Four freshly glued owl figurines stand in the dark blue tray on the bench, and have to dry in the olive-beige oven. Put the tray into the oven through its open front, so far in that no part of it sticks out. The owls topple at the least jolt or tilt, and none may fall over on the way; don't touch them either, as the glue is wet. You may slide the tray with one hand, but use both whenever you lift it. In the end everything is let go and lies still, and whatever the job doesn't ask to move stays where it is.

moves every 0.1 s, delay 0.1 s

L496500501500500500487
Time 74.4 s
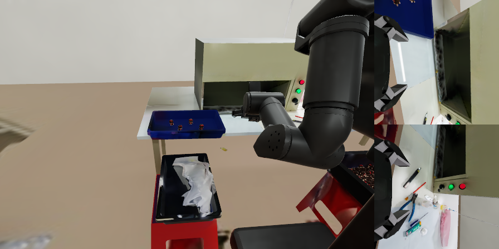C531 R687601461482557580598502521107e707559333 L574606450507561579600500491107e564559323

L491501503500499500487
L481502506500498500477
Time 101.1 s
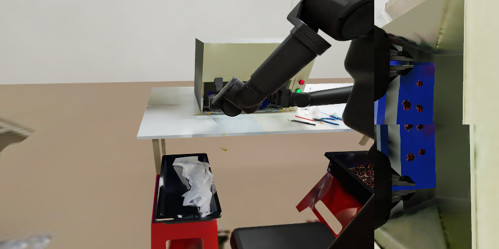C531 R637611528495536593600502504013e684552415 L541611519490537593599499511013e549556389

R500502499 L500502499
R500502499 L500502499
R500502499 L500502499
L500502499
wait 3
R500502499499500500506 L500502499500499500505
R500502499
R500502499500500500514 L500502499500500500514
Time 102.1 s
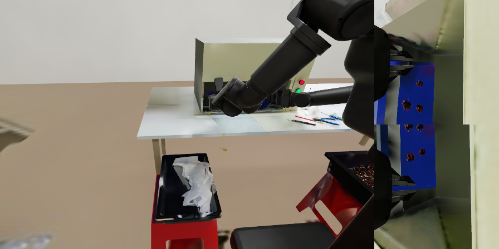C531 R637611528495536593600502504013e684552415 L541611519490537592599500511013e549556389

hold
R500499499500500500514 L501498500501500500513
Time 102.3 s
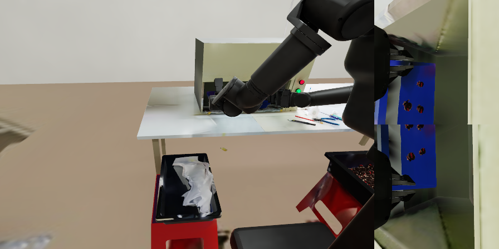C531 R637612527496536593600501504020e684552415 L540612518489537592599500512020e549557389

R497494501501500500507 L503494502501501499506
R499491498501500500507 L505490500501501499507
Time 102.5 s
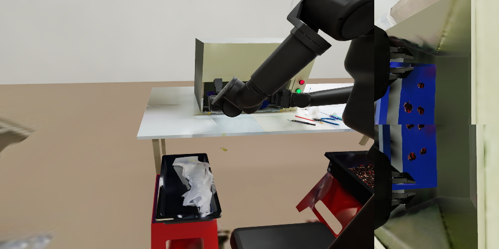C531 R637612527496537593600501504028e685552414 L540612517489538592599500512027e549557389

R499488495500499500505e519499503 L503486497501501500505
R500485487501499501507e529501500 L503481488502501500507
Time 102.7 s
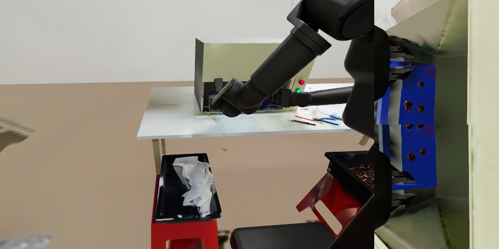C531 R637611526497537593600501503032e687553414 L540611517489538592599500512031e547557387

R499481481502499500505 L503479481502500500506
R498484472501499500515 L504482474501501500516
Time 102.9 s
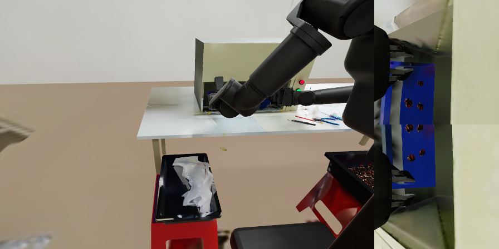C531 R638608523497537593600501503036e693553414 L540608513489538592599500512034e544557383

R498487469501499500513 L506484472501501500514
R499493480500499501509 L504489482501501500509
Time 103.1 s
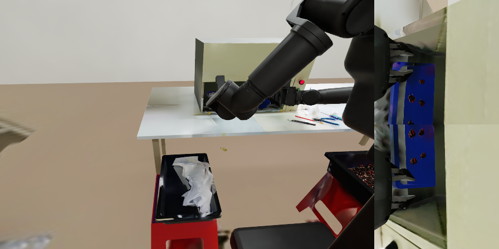C531 R638605517497536593600501503044e699554412 L541605508489538592599500512044e540556377

R499493483500499501523 L505491485501501499523
R501492482501499500521 L503489484502500499521
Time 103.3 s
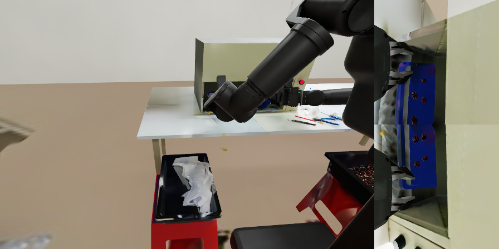C531 R638604513497537593600501503053e703555411 L541604503489538592599500512052e538556372

R499494482501499500513 L503491484502501500514
R500495487 L503492488
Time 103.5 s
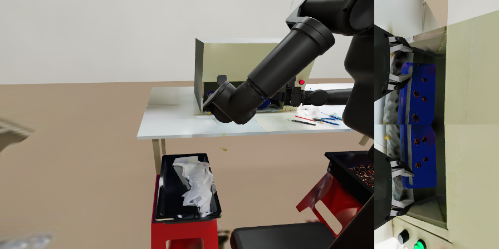C531 R639603509496537593600501503068e706555409 L541603500489538592599500512067e536555369

R499494490 L502490491
R500494492 L502490494
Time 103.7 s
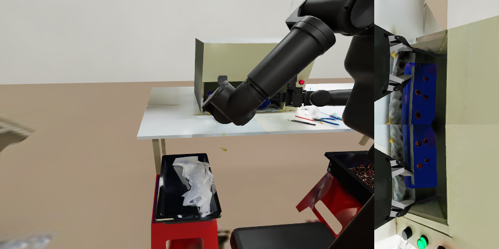C531 R639602507496537593600501503069e707556408 L542603497489538592599500512069e535554366

R499494493 L502491495
R499494494 L502491496
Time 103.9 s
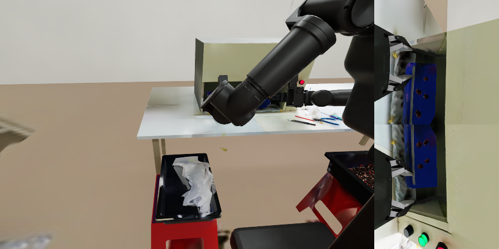C531 R639601505496537593600501503069e709556408 L542602495489538592599500511069e534554365

R499495494 L503491497
R500494495 L502489498
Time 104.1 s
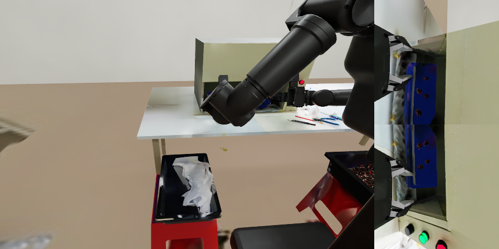C531 R639601504496537593600501503069e710556407 L542601494489538592599500511069e533553364

R500493496 L502488498
R499494499 L501491500e501501496
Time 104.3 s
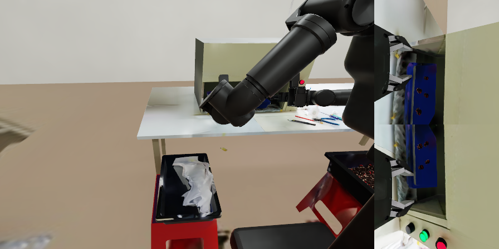C531 R639600503496537593600501503069e710556407 L542600493489538592599500512069e533553363

R499497500 L502494502e503503498
R500498501 L503495502
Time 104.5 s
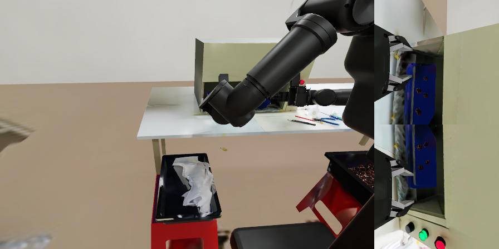C531 R639599502496537593600501504069e711556407 L542599493489538592599500512069e533553362

R500498501 L503494503
R499498501 L503495503
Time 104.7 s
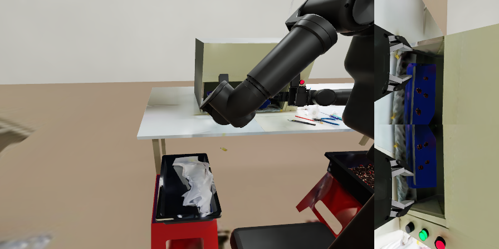C531 R639599502496537593600501504069e711556407 L542599493489538592599500512069e533553362

R499498501 L503494503
R500498501 L502495502
L501497501
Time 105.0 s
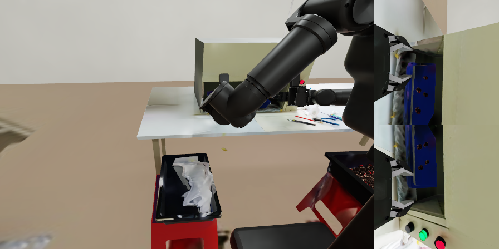C531 R639599502496537593600501504069e711556407 L542599493490537592599500511069e533553362

hold
hold
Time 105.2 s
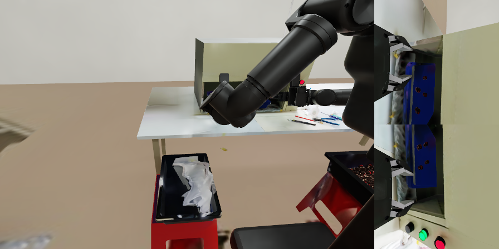C531 R639599502496536593600501504069e711556407 L542598493490537592599500511069e533553362

hold
hold
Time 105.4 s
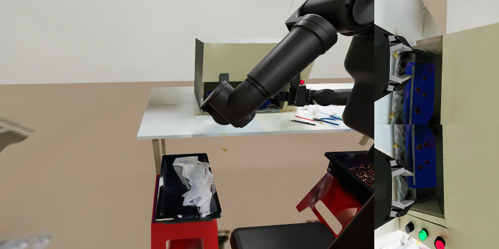C531 R639599502496536593600501504069e711556407 L542598493490537592599500511069e533553362

hold
hold
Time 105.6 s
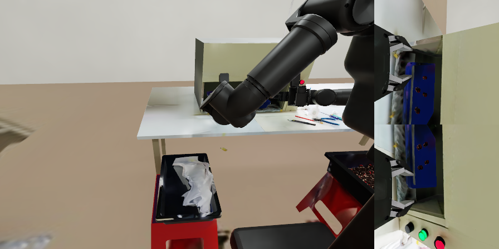C531 R639599502496536593600501504069e711556407 L542598493490537592599500511069e533553362

hold
hold
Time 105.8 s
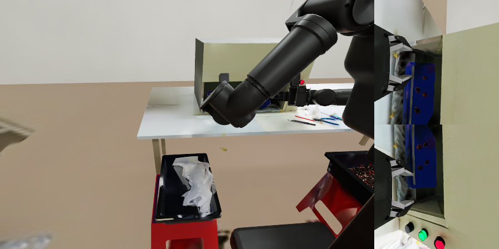C531 R639599503496536593600501504069e711556407 L542598493490537592599500511069e533553362

hold
hold
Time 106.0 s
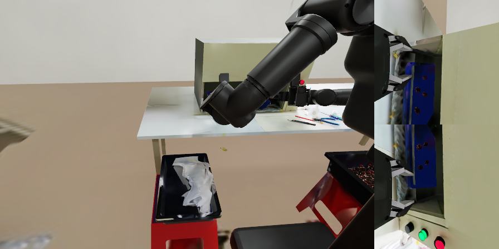C531 R639599503496536593600501504069e711556407 L542598493490537592599500511069e533553362

hold
hold
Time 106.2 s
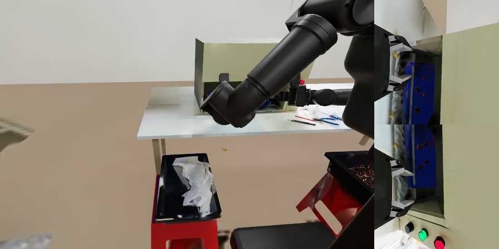C531 R639599503496536593600501504069e711556407 L542598493490537592599500511069e533553362

done
